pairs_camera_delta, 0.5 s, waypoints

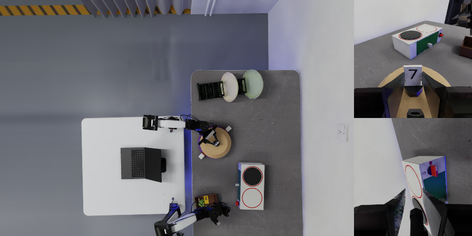R 348 580 1847, 91 2 41, -39 -22 89, 28. L 248 158 1837, 69 64 34, -69 72 4, 29. Camera 2005, -1 0 -100

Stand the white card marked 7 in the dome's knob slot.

R: position x=+0 y=+0 z=+0 grip=+1 | L: position x=+4 y=+2 z=+9 rotation rx=+0.0 ry=-0.3 rz=-0.3 grip=-29
